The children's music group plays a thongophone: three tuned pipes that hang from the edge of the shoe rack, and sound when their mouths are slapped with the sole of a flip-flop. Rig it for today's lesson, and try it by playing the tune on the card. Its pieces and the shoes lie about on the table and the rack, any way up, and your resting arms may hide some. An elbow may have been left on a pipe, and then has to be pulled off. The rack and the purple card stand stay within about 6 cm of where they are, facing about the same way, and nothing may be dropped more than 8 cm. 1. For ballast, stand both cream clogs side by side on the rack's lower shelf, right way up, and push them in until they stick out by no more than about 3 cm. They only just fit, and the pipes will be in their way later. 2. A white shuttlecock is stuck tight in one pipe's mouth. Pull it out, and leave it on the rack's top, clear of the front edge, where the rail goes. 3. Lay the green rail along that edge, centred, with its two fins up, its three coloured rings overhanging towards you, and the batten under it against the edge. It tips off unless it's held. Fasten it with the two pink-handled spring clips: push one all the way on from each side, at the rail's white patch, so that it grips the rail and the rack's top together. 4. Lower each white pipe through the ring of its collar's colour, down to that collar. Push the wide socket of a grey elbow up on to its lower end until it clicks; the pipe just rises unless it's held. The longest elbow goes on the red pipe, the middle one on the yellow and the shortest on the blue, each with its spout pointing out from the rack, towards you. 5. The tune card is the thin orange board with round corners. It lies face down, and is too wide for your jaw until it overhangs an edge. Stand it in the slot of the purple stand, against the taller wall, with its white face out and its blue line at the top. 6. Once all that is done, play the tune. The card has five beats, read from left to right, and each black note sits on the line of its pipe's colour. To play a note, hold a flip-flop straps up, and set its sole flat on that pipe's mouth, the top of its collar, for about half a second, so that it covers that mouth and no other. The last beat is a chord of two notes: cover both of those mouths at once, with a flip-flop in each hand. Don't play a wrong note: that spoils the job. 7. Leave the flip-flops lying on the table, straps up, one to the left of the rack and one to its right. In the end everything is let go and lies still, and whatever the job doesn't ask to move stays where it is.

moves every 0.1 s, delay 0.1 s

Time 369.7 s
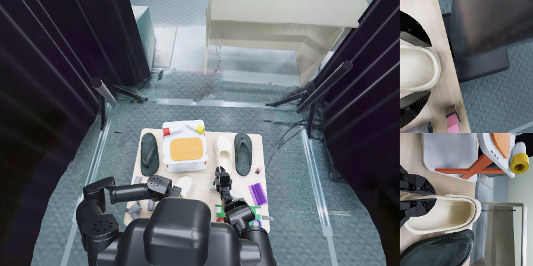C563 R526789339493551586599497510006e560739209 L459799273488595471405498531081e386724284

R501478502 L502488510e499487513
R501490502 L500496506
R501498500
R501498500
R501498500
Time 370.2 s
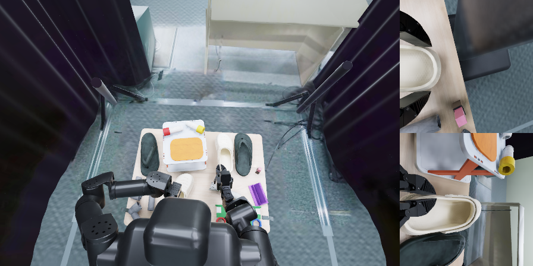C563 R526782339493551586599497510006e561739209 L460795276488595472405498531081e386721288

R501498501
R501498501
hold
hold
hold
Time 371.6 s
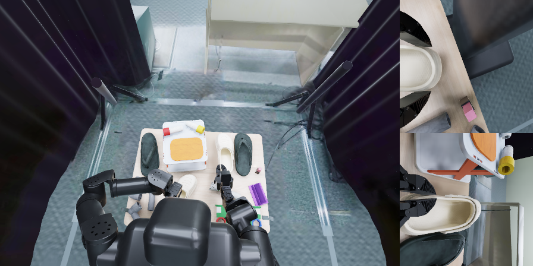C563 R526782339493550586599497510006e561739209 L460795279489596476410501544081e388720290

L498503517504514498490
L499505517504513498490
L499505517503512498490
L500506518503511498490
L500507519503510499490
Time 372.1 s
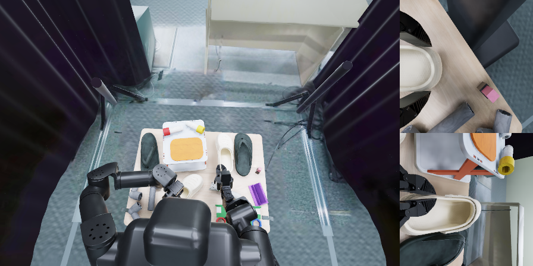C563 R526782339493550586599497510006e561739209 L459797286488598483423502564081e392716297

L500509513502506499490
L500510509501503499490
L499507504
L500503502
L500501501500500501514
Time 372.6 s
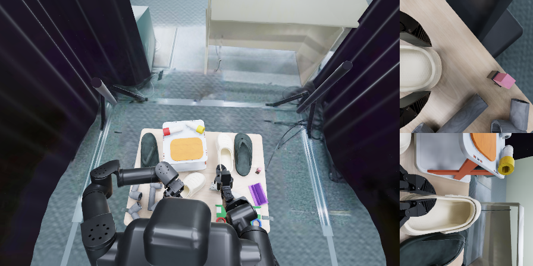C563 R526782339493550586599497510006e561739209 L459800291489598486429502570081e394715299

L500501501500500501512
L500501501501500500510
L500501501501500500505
hold
hold
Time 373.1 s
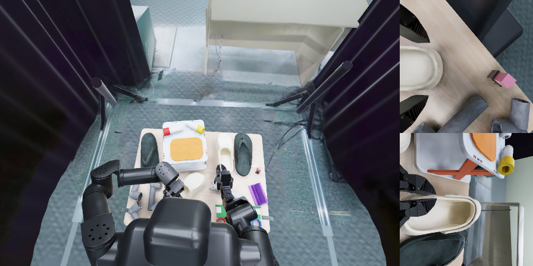C563 R526782339493550586599497510006e561739209 L459800291489598487429501570092e394715299

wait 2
L501488502
L503475504
L504469499504500496460
L504469494508501492460
L503477487510502488460
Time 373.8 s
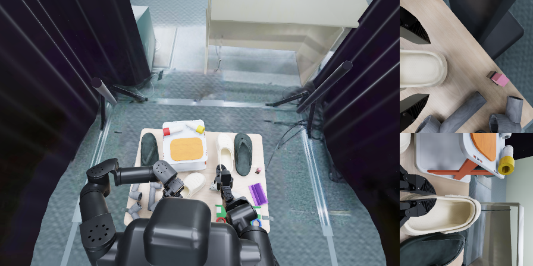C563 R526782339493550586599497510006e561739209 L460791291491599491429500570081e391713298

L503484485513501485460
L502491486513501485470
L503495490512502486480
L502498494512502486490
L502499494512501486500
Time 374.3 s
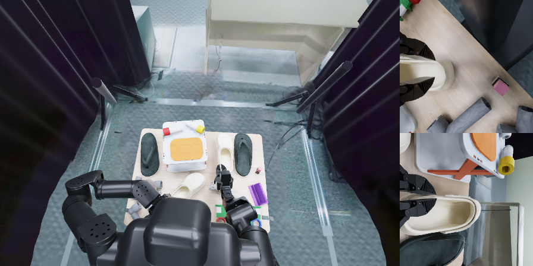C563 R526782339493550586599497510006e561739209 L462786287516598515431500572030e375711286

L502500493512501486500
L502500492512502486500
L501500490512502486500
L500501489511501486500
L500502489510501486500
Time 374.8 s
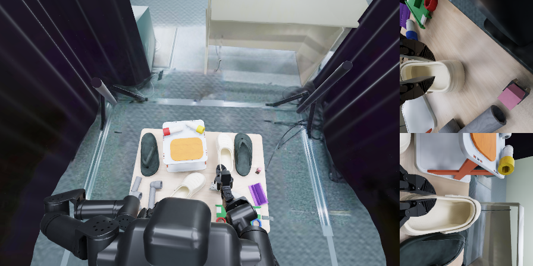C563 R526782339493550586599497510006e561739209 L464785288541583539432499574029e361707268

L500502490511501487500
L497505491505500494500
L496506491
L499501499
hold
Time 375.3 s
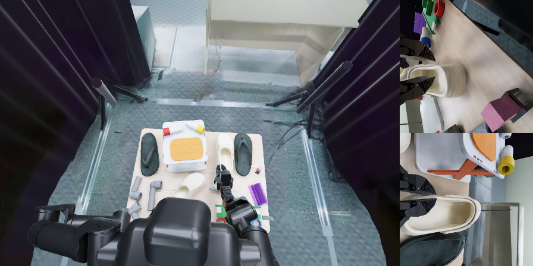C563 R526782339493550586599497510006e561739209 L464785285552571547433500574029e356703259

hold
L503508502500501500500
L506515505500502499500
L508516507
L507513507
L508511507
L508511508
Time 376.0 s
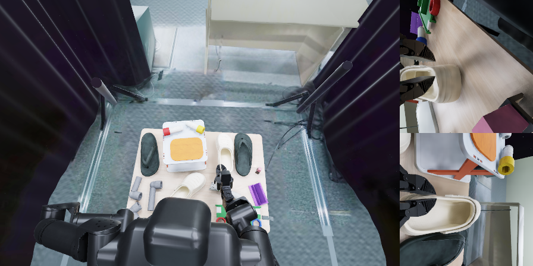C563 R526782339493550586599497510006e561739209 L467791287554571546434501576029e359707260

L505506506
L501502503
L500501501500501500471
L500501501500501500471
L499500502500500501479
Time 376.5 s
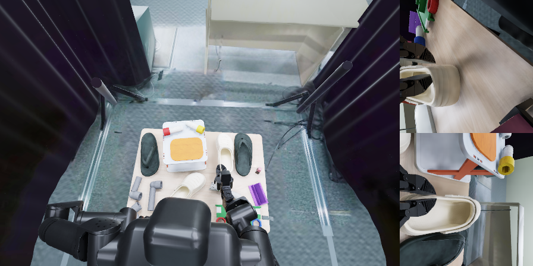C563 R526782339493550586599497510006e561739209 L469793288554570546435501576014e360710262

L498500502500500501493
L499500502500500500493
L499500501501500500494
L499493501
L499486501
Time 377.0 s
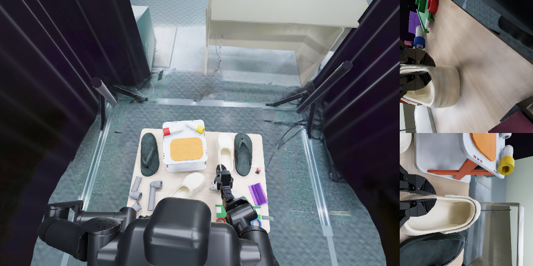C563 R526782339493550586599497510006e561739209 L469793289554571546435501576007e360709262

L501480501
L502476503
L502484503
L502493502
L501498501
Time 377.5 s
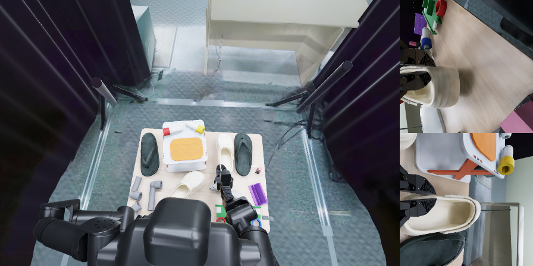C563 R526782339493550586599497510006e561739209 L469786289554571546435501576006e358706262

L501498501
L501498501
L501498501
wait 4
L500501509499495499494
L501501517499490498494
L502502524499487497494
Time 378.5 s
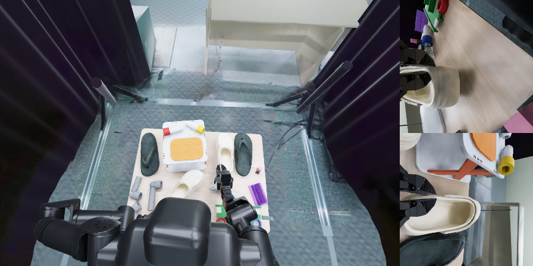C563 R526782339493550586599497510006e561739209 L469786291552570548431501573006e359707262

L502503525498486497494
L503503527499485499494
L506503527500485499494
L508503527500486499494
L507503528500485500494
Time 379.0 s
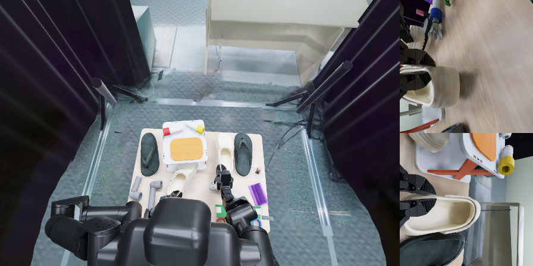C563 R526782339493550586599497510006e561739209 L470787304540570559415504552006e365714266

L508502529500485500494
L509502529500485499494
L508503531500485499494e524523504
L508503531500485500494e526522504
L506503531500485500494
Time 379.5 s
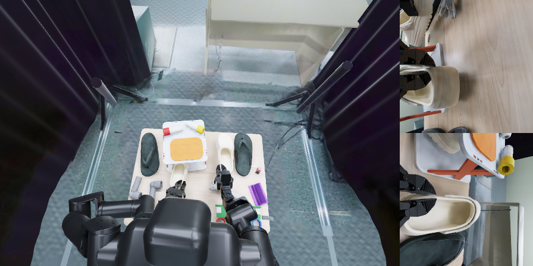C563 R526782339493550586599497510006e561739209 L473787320523570568404504528006e376725270

L506502532500485499494
L504503532500486500494
L503502531500487500494
L501502529500489500494
L501502525500491500494
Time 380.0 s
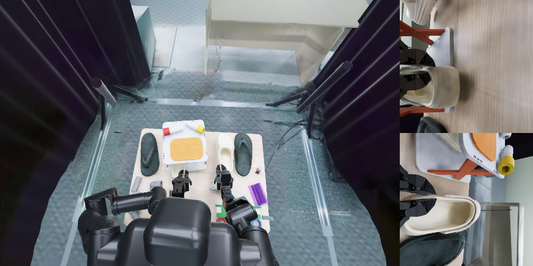C563 R526782339493550586599497510006e561739209 L475788335506570571400504504006e388732274

L500502520500493500494
L500502516500496500494
L499502513500497500494
L499502510
L500502506
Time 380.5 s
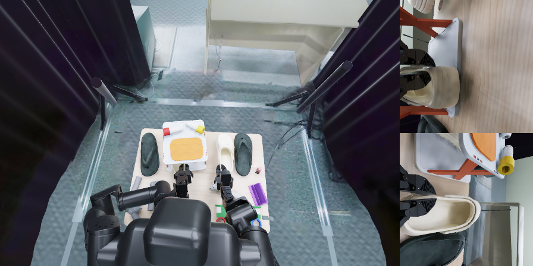C563 R526782339493550586599497510006e561739209 L475789343499570572400504495006e393734277

L499502506
L499502507
L499502508500499500494
L499502508
L499502506
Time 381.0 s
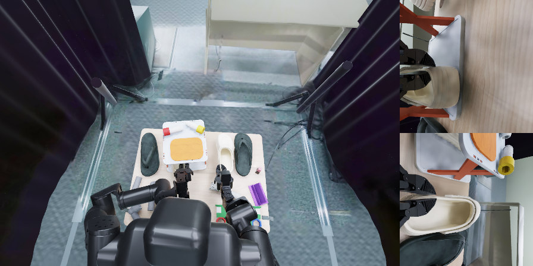C563 R526782339493550586599497510006e561739209 L475790346499570572400505494006e393733278

L499501503500499500514
L499501501500499500511
L500501501500500500509
hold
L500502499
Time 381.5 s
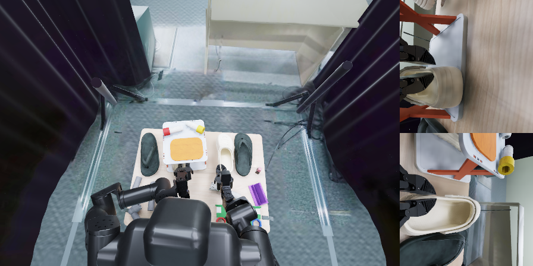C563 R526782339493550586599497510006e562738208 L474789348499569572400505493015e394733278

L499502499
L499502499
L500502499
L500502499
L500502499
L500502499
L500502499
L500502499
L499502499
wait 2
R501495487499496500495 L500493490
R502490475498492499495 L500485481
R503488467497491499495 L503480477500500500500
R502486465497490500495 L502480478
R503488470498491500495 L502483482
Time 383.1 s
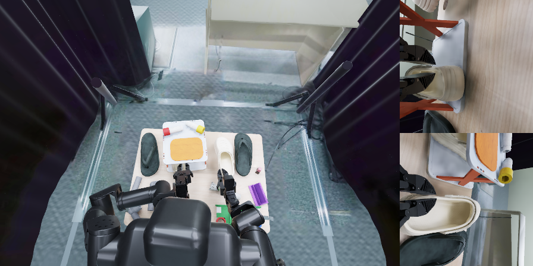C563 R527778330484553583598497521006e569732203 L474784341497570572400504492016e392733277

R504489472498492499495 L497480481
R503488470498492499495 L494474479
R502487469498491500495 L494472477
R502487468497491500495 L488472483
R503487469497491499495 L482472488e482492493
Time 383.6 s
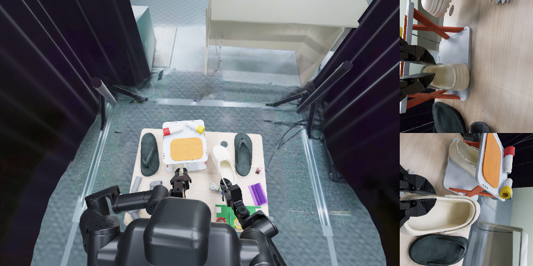C563 R528771315471556578593498536006e580717193 L471772331497570572400504492016e388731275

R503487469498491499495 L478470493e481491493
R503493481499495500495 L488481495
R503494479498495500495 L484484501
R502490473498492499495 L476482504
R502488468497491499495 L471477508
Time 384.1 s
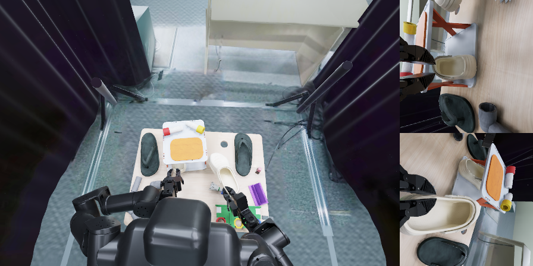C563 R529766302461558572587499549006e586701186 L462762328498570571400504493016e379726273

R502489468497491499495 L471479513
R502490469497491499495 L470483517
R502491469497491499495 L469484519
R502495481498495500495 L481489512
R498499484498495500495 L481489512
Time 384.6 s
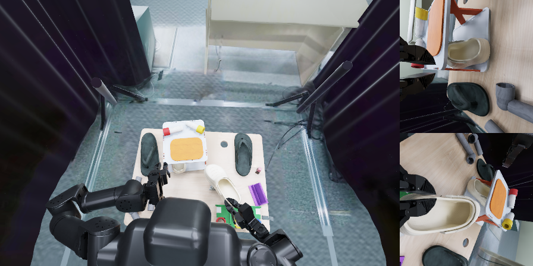C563 R530760288451561562578500562006e586682179 L447754335498570571400504493016e365712271

R493499482498492500495 L477488514
R492501478497491499495 L469484519
R495500487498495499495 L481489512
R489508497499497500495 L480490512
R482516503499496500495e523519523 L476489514
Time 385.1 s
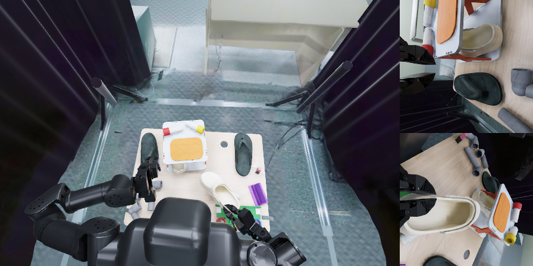C563 R527760281445564554571501570006e587677179 L437749341498570571400505493016e358700268

R479518504498495501495e525523527 L470486518
R486512502499497501495 L479490513
R490511505 L483493510
R491512506 L485494509
R491510507 L484493510
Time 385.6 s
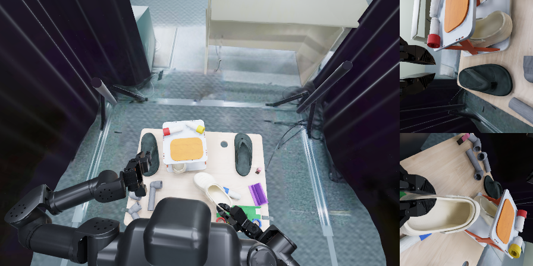C563 R519767283443564551568502573006e595686188 L427745346499570572400505493016e353689263

R492509505 L487494508
R494507504 L489495506
R495506503e506507512 L491496505
R496506503e506506511 L493496505
R497506502 L494497504
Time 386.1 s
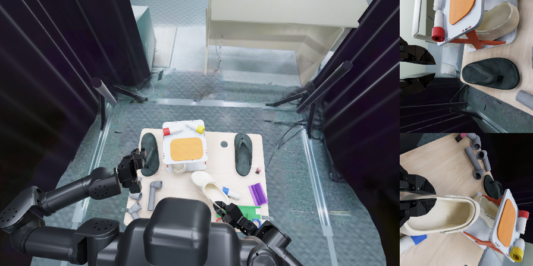C563 R516770286443564551568502573006e597692194 L421743349498570572400505493016e351684261

R497505502 L494497504
R497505502 L494497504
R497504501 L494497503
R499503500 L497498502
R500502499
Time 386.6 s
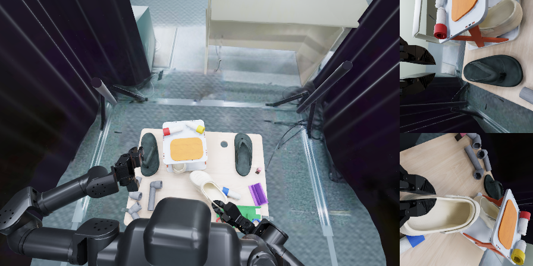C563 R514772287442564551568502573006e599694197 L419742351498570572400505493016e351682260

R501502499
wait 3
Re508495510
R499501499500499500495e523484531
R500501499e531477548
R501502499e524481542
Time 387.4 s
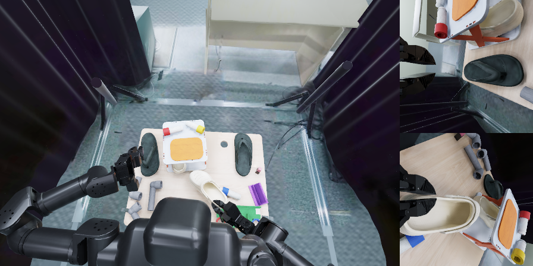C563 R514772288442563551568502573006e603692203 L419742351498570572400504493016e351682260

R501502498e510491520
R500501498
hold
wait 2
R496494511499503500495
R493488523499505501495
